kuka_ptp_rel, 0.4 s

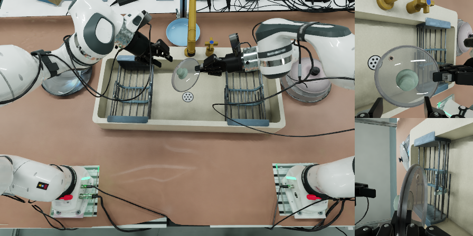R joints 9 5 25 -131 100 131 -44, 429 -47 282, 3 93 -36, -1 -36 -93, 14. L joints -15 -4 -19 -123 -50 130 -1, 431 88 334, -3 -65 -76, -3 -76 65, 59. Camera -38 30 1035, 32 1 -95, 0 -100 -2

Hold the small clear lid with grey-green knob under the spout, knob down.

R: PTP_REL {A1 0.31, A2 -0.04, A3 -0.40, A4 0.05, A5 -0.07, A6 -0.14, A7 0.01}
R: GRIP(0.0)
L: GRIP(58.3)
